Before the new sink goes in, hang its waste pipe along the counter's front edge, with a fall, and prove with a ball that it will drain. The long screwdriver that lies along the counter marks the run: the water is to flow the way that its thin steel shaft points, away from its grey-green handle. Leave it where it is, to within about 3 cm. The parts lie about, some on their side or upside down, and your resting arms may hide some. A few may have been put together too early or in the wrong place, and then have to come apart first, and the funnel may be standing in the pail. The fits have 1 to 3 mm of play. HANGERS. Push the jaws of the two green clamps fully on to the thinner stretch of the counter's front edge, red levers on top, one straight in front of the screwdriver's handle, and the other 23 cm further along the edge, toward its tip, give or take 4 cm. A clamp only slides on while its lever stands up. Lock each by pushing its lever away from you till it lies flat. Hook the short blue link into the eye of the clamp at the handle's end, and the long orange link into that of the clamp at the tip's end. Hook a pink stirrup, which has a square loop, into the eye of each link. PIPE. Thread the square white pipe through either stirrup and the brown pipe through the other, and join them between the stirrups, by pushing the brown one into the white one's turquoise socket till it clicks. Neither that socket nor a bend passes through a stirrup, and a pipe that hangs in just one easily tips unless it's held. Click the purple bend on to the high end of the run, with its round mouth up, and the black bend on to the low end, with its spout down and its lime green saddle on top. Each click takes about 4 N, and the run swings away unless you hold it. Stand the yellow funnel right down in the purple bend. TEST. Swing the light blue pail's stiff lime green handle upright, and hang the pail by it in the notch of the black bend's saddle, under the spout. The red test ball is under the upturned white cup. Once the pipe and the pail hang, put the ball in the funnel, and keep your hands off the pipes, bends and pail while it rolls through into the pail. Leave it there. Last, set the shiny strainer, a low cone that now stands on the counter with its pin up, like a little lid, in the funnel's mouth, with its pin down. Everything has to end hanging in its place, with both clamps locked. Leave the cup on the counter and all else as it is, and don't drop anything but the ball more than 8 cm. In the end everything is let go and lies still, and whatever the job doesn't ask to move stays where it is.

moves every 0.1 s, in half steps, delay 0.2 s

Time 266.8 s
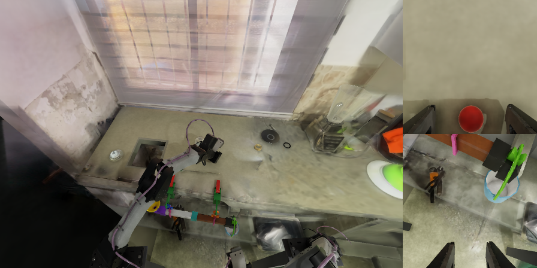C551 R533735270485572568597496526023 L521720393540578548577500436050

hold
hold
hold
L500500500500500498460
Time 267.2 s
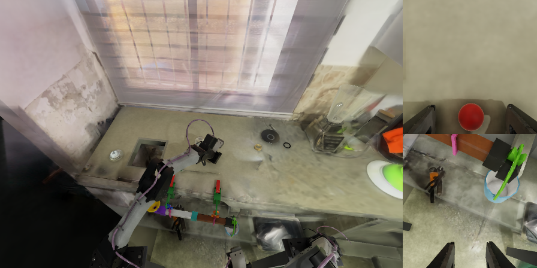C551 R533735270485572568597496526023 L521720393540578548577500436050

L500500500502500498460
L502500500502500498478
L502500500500502498493
L500500500500500500493
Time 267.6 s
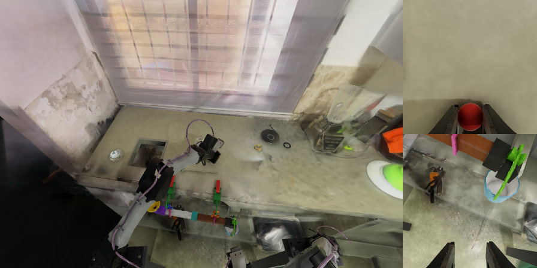C551 R533735270485572568597496526023 L521720393540578548577500436017

L500500500500500500493
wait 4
L500478498
L500452498
L476442482495510509490
L453432464489518517490
L412434438480532526490
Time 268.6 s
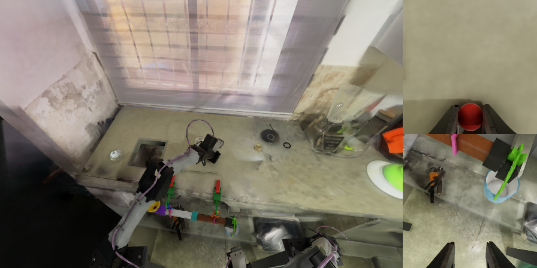C551 R533735270485572568597496526023 L521720393539579547577500436017

L377440423475540530490
L352444415470546529490
L347448407468548525490
L354448397467548517490
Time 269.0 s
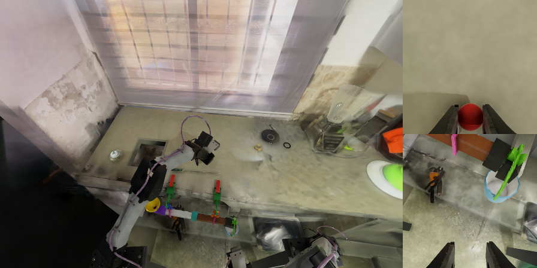C551 R533735270485572568597496526023 L505715383532589532566503425017

L363442388469548511490
L369434381472548503490
L373428381474546496490
L377428379477544488490
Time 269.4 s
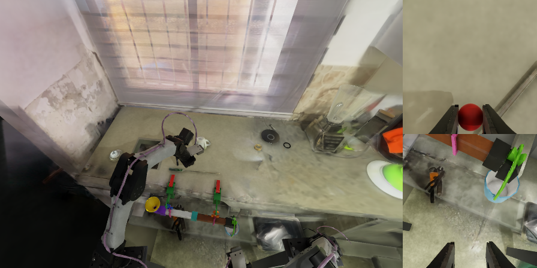C551 R533735270485572568597496526023 L483711372528595514554497416017

L380432374478544482490
L385448366484542473490
L389458361489542467490
L401490364502540458490
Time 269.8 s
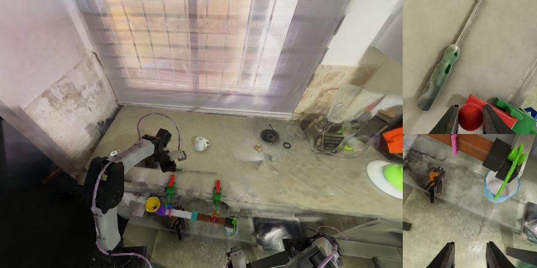C551 R533735270485572568597496526023 L458703355533595499537486408017

L412514373516540450490
L438554391530536451490
L460578417544534452490
L487582447549528461490
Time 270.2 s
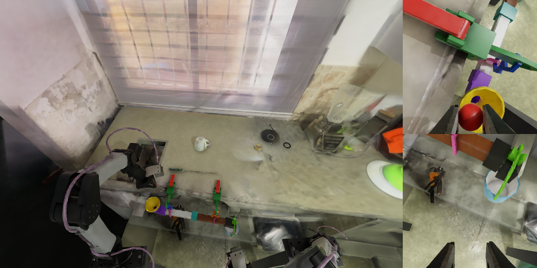C551 R533735270485572568597496526023 L441707335545589492525479406017

L500576474551524469490
L510560503542518478490
L513554515529512483490
L514542521521508486490
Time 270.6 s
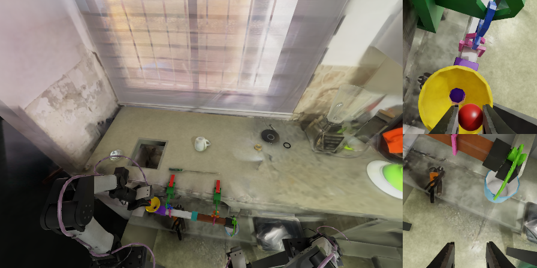C551 R533735270485572568597496526023 L436724322557582499513490401017

L513536515513504487490
L512516505509502487490
L512500501505502488490
L512488497503502488490
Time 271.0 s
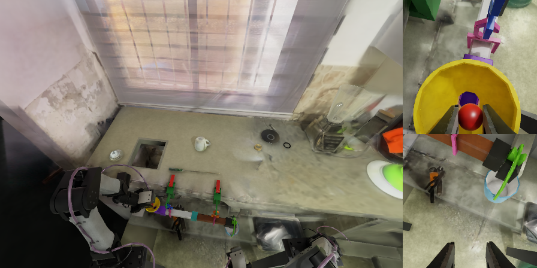C551 R533735270485572568597496526023 L436734325559581505509499400017

L511486493499500488490
L513486489497500488490
L513486487495500488490
L511488487495500490490
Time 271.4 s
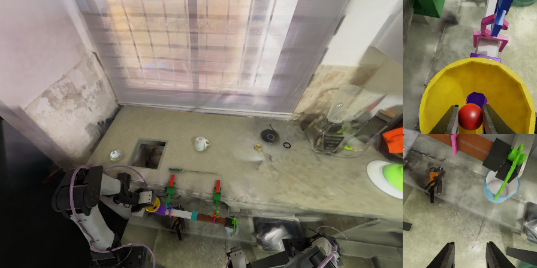C551 R533735270485572568597496526023 L436734326559580507509503400017

L507490487495500492490
L505494489495500494490
L503496494
L502496498
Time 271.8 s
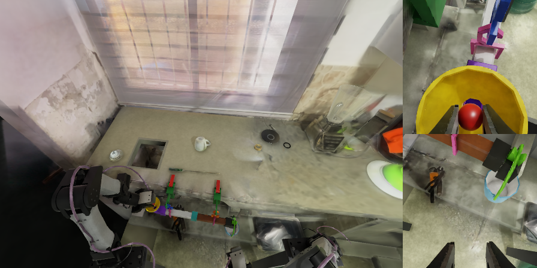C551 R533735270485572568597496526023 L437733325563578506509501400017

hold
hold
hold
L498500504
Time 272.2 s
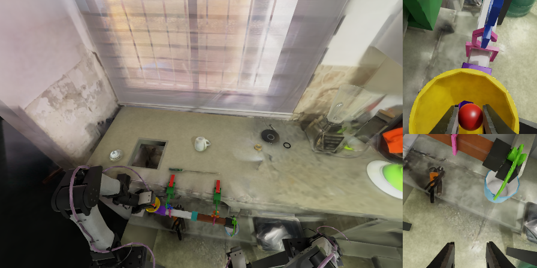C551 R533735270485572568597496526023 L438733324563577505509499400017

L498500504
L498500504
L498500504
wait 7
L498498502502500502514
L498494502502500502510
L498494502500500502507
hold
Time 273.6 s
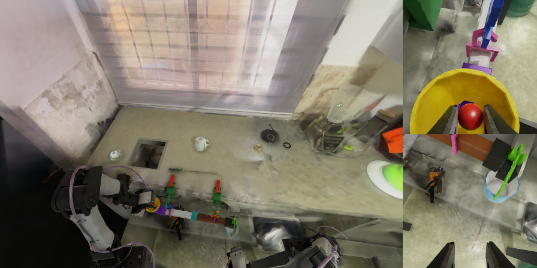C551 R533735270485572568597496526023 L438733324563577506509500400023

L486484495
L471468493
L453448492
L447438487
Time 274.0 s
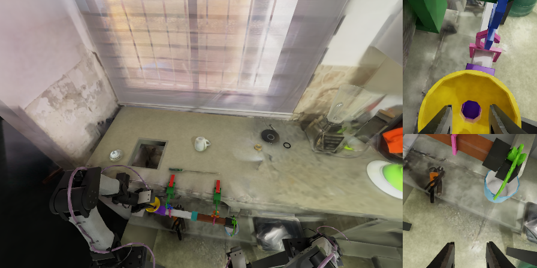C551 R533735270485572568597496526023 L436730326563577507510502400026

L436428502494490503500
L429420516492480505500
L418424544493462507500
L411432564493450507500
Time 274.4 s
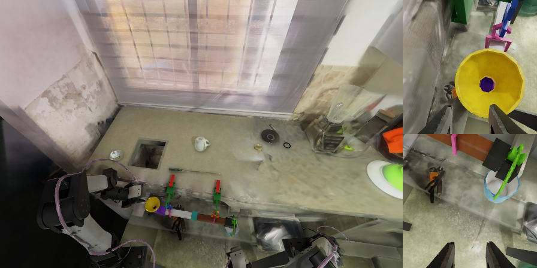C551 R533735270485572568597496526023 L427720330562577514515506401026

L404452575488436503507
L399464585488428501507
L392476594488422497507
L385488605491418495500
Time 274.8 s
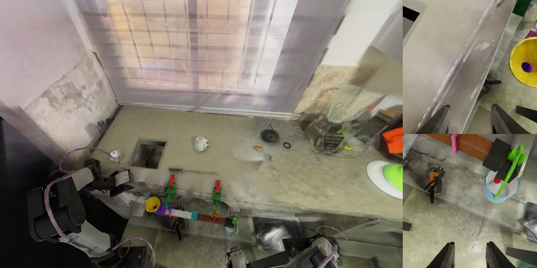C551 R533735270485572568597496526023 L410706345552578534542510410032

L377498610493414491505
L371502610497412488500
L368494614501414486500
L364488619507414485500
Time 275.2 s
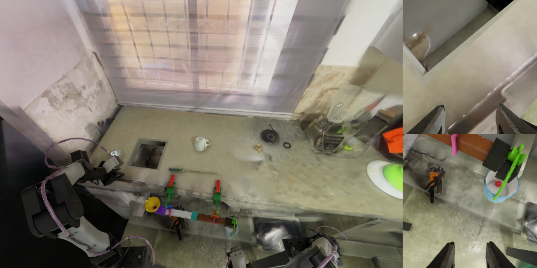C551 R533735270485572568597496526023 L394703360539578550574506433038

L378486616509424487500
L395488608509432487500
L426502587507450491500
L448514571505464493500
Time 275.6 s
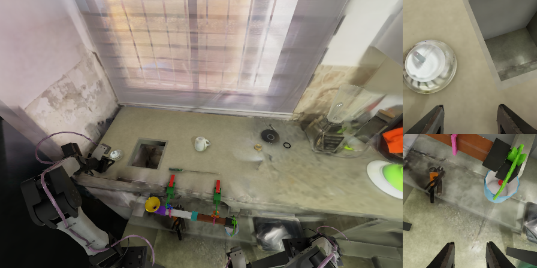C551 R533735270485572568597496526023 L377700376524574563593502463038

L470520547504478498500
L479516532502484500500
L482510522502490504500
L484506522502492504500
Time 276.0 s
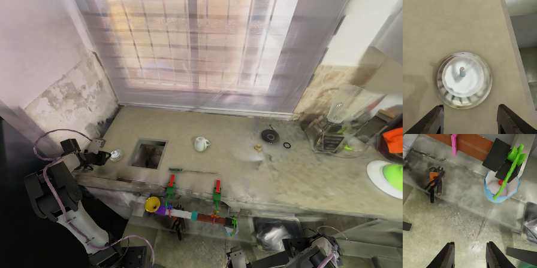C551 R533735270485572568597496526023 L372702382518572566597498476038

L486506519503494506500
L488506519503494506500
L489508515502496504500
L495506511
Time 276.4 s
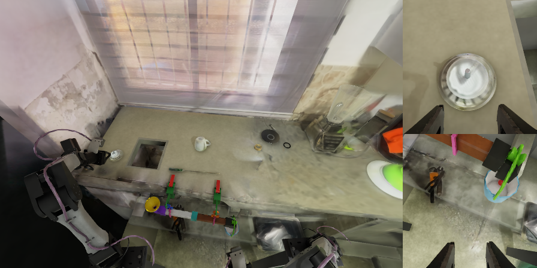C551 R533735270485572568597496526023 L371702383516572567598498478038

L497502506
hold
hold
hold
